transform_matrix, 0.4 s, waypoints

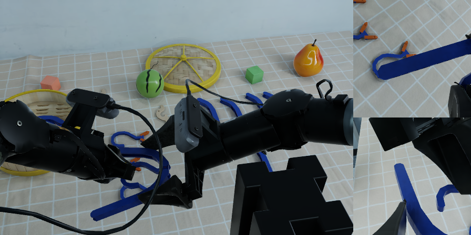R 230 64 195, 11 87 -47, 99 -15 -4, 99. L 246 107 187, 30 -53 -79, -63 -73 25, 5. Camera -111 76 647, 70 -11 -71, -16 -99 0
right matrix: 0.100 0.989 0.111 0.230 0.464 -0.145 0.874 0.064 0.880 -0.036 -0.473 0.195; gripper: 0.099
left matrix: 0.714 -0.632 0.301 0.246 -0.427 -0.734 -0.529 0.107 0.555 0.249 -0.794 0.187; gripper: 0.005

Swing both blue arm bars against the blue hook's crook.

right matrix: 0.087 0.990 0.109 0.231 0.478 -0.138 0.868 0.070 0.874 -0.024 -0.485 0.188; gripper: 0.066
left matrix: 0.719 -0.627 0.301 0.245 -0.415 -0.734 -0.537 0.107 0.558 0.261 -0.788 0.188; gripper: 0.000
